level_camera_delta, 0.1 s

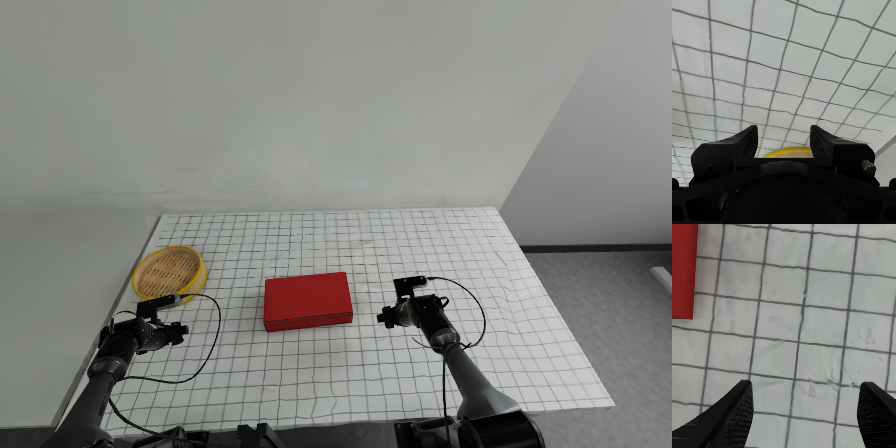R 189 785 381, -5 93 37, 99 -1 16, 55. L -439 798 319, -11 93 34, -95 0 -30, 54. Camera 910, 1 73 68, 100 -2 0

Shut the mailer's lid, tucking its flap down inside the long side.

R497493502503500502501 L500500500500500500501
